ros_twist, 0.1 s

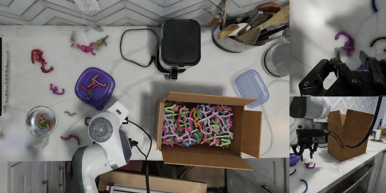R 451 260 50, 0 1 -100, -18 98 1, 49. Camera 542 154 967, 3 -2 -100, 15 -99 3

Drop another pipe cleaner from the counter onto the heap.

twist: {linear: {x: -0.002, y: 0.001, z: -0.041}, angular: {x: 0.00, y: 0.00, z: 0.00}}
gripper: {position: 0.050}
